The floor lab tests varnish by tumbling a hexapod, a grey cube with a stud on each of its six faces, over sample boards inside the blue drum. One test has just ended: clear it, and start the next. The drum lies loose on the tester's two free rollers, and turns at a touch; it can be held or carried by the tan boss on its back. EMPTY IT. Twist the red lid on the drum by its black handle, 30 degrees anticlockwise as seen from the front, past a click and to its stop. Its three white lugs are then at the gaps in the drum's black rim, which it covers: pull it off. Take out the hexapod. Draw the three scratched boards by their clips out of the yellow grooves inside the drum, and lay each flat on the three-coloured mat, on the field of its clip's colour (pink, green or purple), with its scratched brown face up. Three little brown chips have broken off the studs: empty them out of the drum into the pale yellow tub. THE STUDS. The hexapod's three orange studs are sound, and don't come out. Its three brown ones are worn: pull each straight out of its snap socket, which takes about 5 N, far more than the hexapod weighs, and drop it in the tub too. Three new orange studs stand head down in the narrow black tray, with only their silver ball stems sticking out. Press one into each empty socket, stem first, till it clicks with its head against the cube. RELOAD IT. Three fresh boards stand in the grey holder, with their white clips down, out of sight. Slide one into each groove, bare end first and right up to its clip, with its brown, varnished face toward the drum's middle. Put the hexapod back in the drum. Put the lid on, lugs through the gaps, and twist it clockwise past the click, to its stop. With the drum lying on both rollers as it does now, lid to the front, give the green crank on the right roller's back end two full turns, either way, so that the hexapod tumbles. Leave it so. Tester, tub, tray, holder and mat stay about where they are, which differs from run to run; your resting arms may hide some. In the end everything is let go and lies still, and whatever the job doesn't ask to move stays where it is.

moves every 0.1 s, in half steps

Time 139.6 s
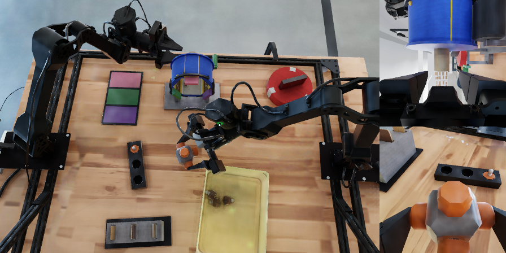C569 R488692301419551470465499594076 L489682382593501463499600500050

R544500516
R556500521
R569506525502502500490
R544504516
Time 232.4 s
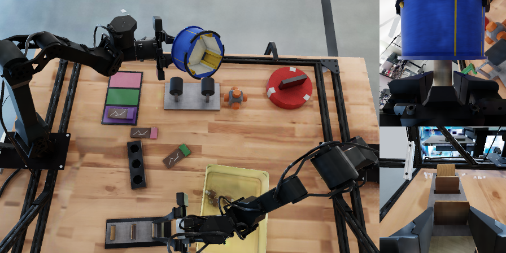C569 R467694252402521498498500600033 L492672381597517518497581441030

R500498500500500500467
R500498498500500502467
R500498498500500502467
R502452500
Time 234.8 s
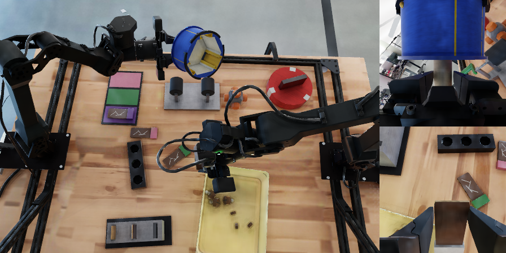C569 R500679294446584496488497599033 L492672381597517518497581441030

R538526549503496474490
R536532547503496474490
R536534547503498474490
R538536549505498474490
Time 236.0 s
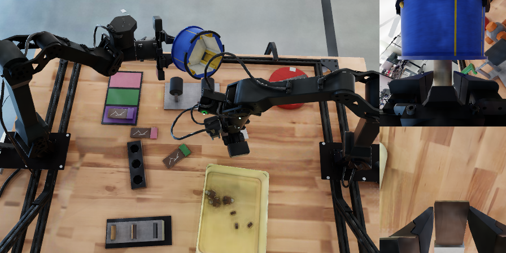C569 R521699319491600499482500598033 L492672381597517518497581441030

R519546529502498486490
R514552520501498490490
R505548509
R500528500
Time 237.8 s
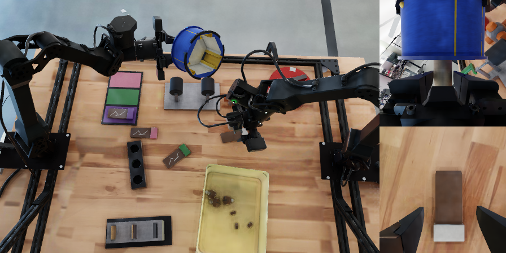C569 R531706324467594494481500598053 L492672381597517518497581441030

R531496506493498535500
R531500506493500535500
R531502508493500535500
R531502508495498536500
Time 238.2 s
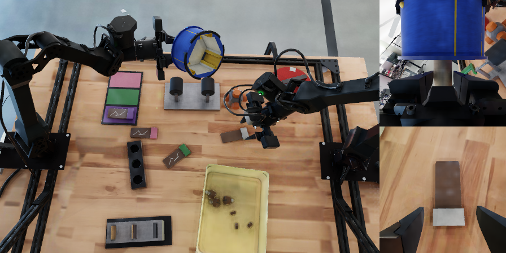C569 R537706325445583490482500598053 L492672381597517518497581441030

R530502504496498534500
R526502503494498528500
R520502503495498522500
R512500502498498512500
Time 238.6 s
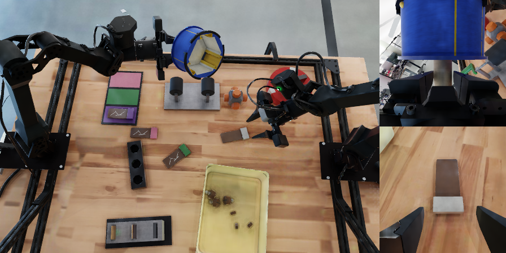C569 R541706326431571487481500598053 L492672381597517518497581441030

R510500501499498510500
R510502501499500510500
R510502501498500512500
R510502499499498510500
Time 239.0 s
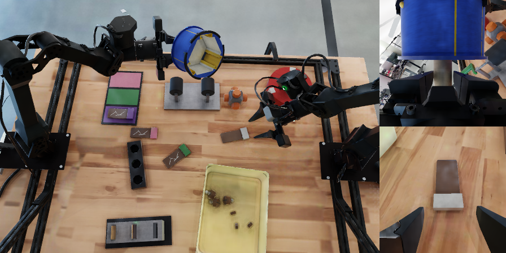C569 R543706326426566486481500598053 L492672381597517518497581441030

R510500501499500510500
R510500501499500510500
R508502501499500510500
R504502501
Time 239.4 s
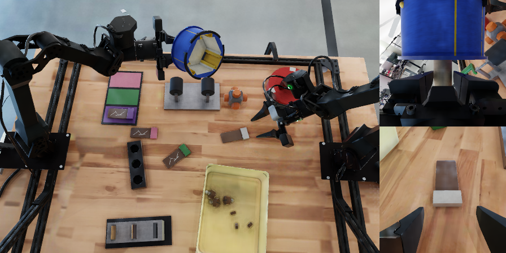C569 R545706327422560486482500598053 L492672381597517518497581441030

hold
hold
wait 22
R490506499
R478512495
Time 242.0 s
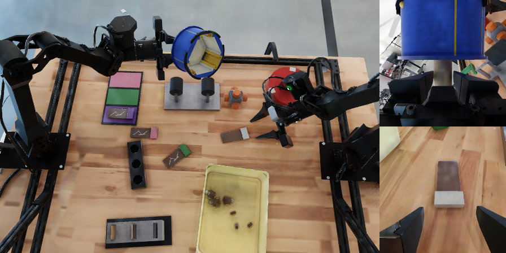C569 R543707326421560485481499598053 L492672381597517518497581441030

R472516494
R470516496
R470516496
R470516496
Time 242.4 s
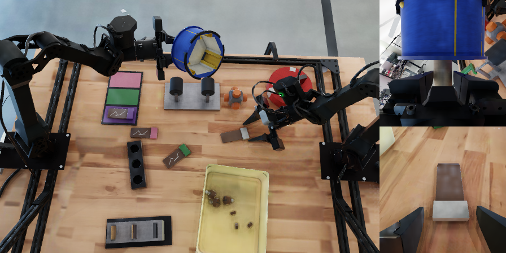C569 R538711325422560485481499598053 L492672381597517518497581441030

R482508498
R494502499
R500500500498502500460
R500500502500502500460
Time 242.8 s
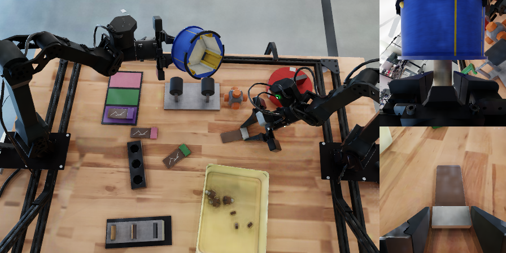C569 R537712325422560485481500598039 L492672381597517518497581441030

R500500502500502500460
R500500500500500500463
R500500500500500500463
R500500502500500500463
R500464502501504496490
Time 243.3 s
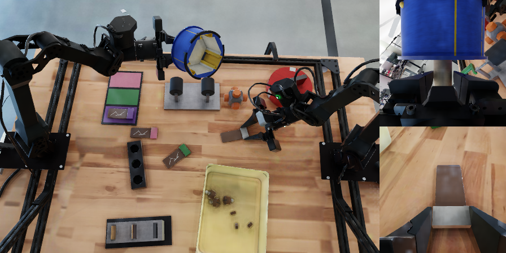C569 R536710325421560486482499598037 L492672381597517518497581441030

R497428506503508494490
R496424514508518487490
R493434521510526483490
R491438527514530482490
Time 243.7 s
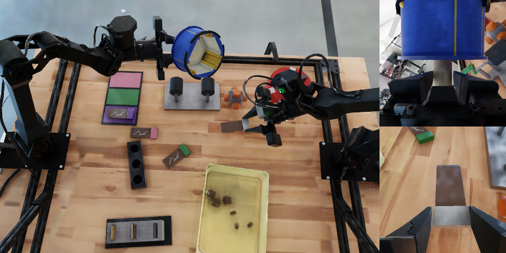C569 R536698328427569500494494600037 L492672381597517518497581441030

R491440525515530480490
R491440525515530480490
R491440527513532479490
R491442527513532479490
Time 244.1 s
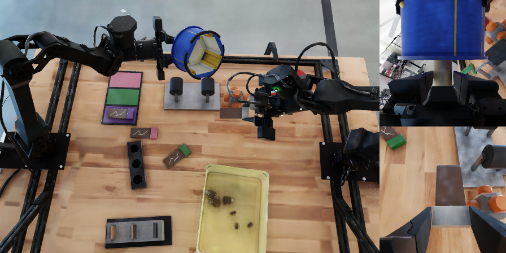C569 R534686333441578521513483598037 L492672381597517518497581441030

R493442527513532477490
R493442525513530477490
R493442525513530477490
R493442525515530480490
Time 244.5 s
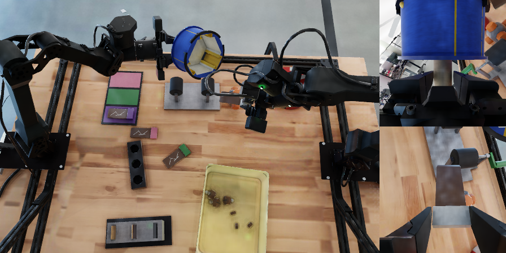C569 R532675339460583539528470591037 L492672381597517518497581441030

R495442526515530480490
R495442526513530479490
R495442524513532477490
R493446525513530479490
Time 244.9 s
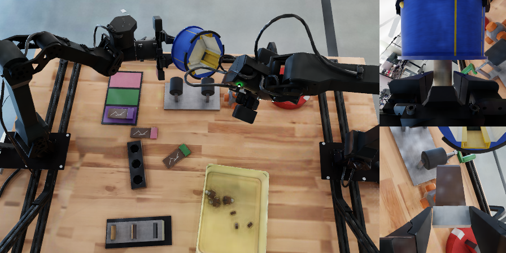C569 R531663344483582554540456580037 L492672381597517518497581441030

R491450527515528480490
R491472525510518487490
R490492517505508495490
R490504513
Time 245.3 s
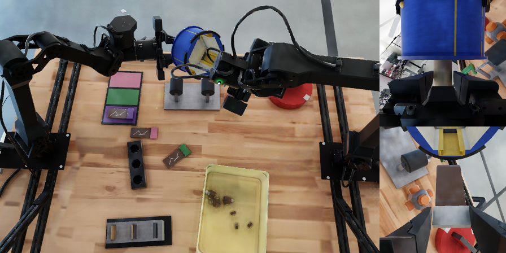C569 R529659348495580560544448573037 L492672381597517518497581441030

R491504511
R493500509
R493500509
R493500509500502500490
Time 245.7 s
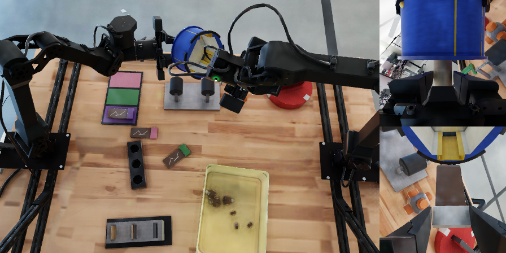C569 R527659350496580560544448573037 L492672381597517518497581441030

R493502509
R493500505
hold
hold
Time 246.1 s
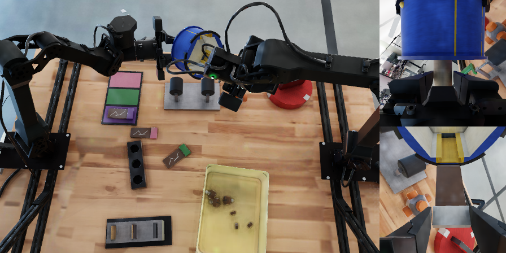C569 R526660351496580560545448573037 L492672381597517518497581441030

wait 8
R499500504
R499500506500500498490
R497500506
R497500506
R497502506
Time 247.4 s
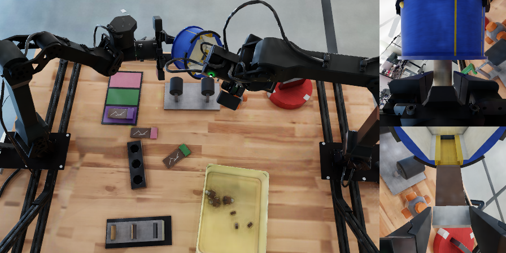C569 R526660352497580560544447572037 L492672381597517518497581441030

R497504508
R495506507
R495504507
R495502505
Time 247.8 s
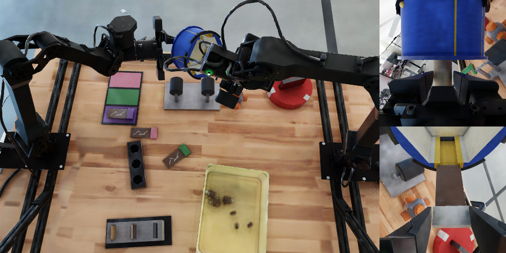C569 R525661353497580560544447572037 L492672381597517518497581441030

R495504507
R495504507
R495502505
R495502505
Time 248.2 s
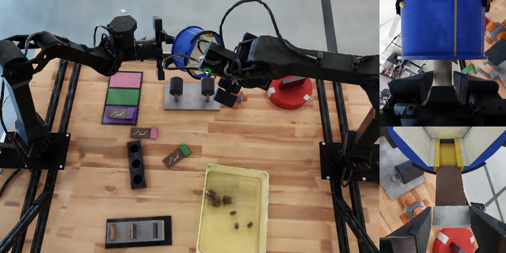C569 R524661354497580560544447572037 L492672381597517518497581441030

R495504507
R495504507
R495504507
R493504507
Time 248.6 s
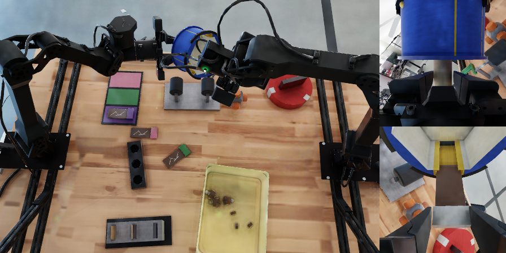C569 R523662356497580560544447573037 L492672381597517518497581441030

R493504507
R495502507
R495502507
R493504507
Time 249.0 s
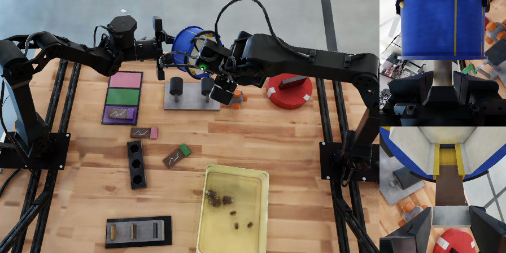C569 R522663357497580560544447573037 L492672381597517518497581441030

R493506507
R495504507
R495504505
R495502505
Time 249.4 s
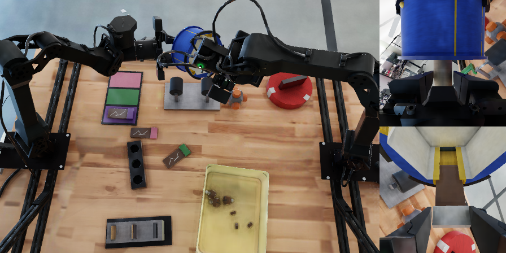C569 R521664358497580560544447573037 L492672381597517518497581441030

R493504507
R495504507
R495502505
R495504505
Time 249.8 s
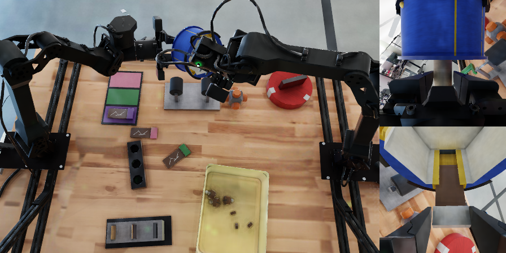C569 R520665360497580560544447573037 L492672381597517518497581441030

R495504507
R495504507
R495504505
R495504505
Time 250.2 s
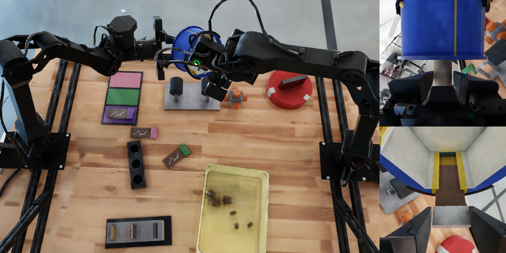C569 R519666361497580560544448573037 L492672381597517518497581441030

R493504507
R493504507
R495504507
R495504507
